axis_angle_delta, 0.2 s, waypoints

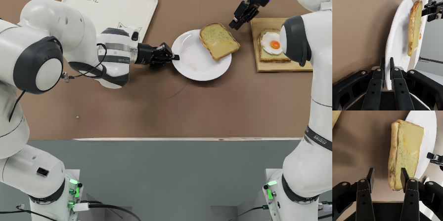R 580 -237 52, -44 60 -67, -40 54 74, 45. L 452 -12 25, 16 -88 -46, 9 -45 89, 10. Camera -211 16 1063, 40 1 -92, 0 -100 -1

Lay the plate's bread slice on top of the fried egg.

right position: -0.2 0.0 -0.1; rotation: 0.27 0.78 -0.57 0.4; gripper: 4.5
left position: 0.1 0.4 0.2; rotation: -0.70 -0.67 0.25 1.0; gripper: 0.0
